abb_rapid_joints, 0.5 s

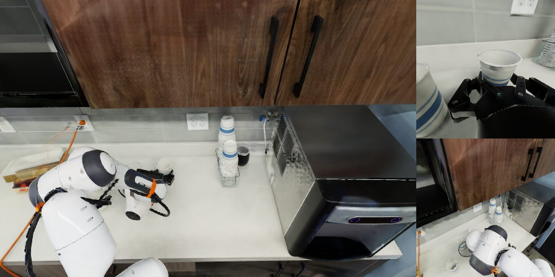R joints 37 46 -27 -123 -148 127 8, 666 3 57, 93 -28 -26, -29 -96 0, 75. Camera -125 -215 1043, 72 -2 -69, -3 -100 -1
MoveAbsJ [36.9,45.6,-26.8,-123.4,-147.7,126.6,7.8], vmax, fine, tool0;
g_MoveTo 75.2;

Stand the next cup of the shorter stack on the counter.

MoveAbsJ [37.1,44.8,-26.9,-124.0,-147.9,126.8,7.5], vmax, fine, tool0;
g_MoveTo 74.6;
